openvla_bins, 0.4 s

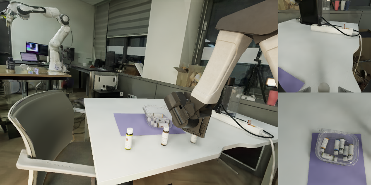R 246 164 592, 65 18 74, 71 22 -67, 57. Camera 307, 12 -97 -20

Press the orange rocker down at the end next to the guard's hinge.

157 100 131 125 122 131 193
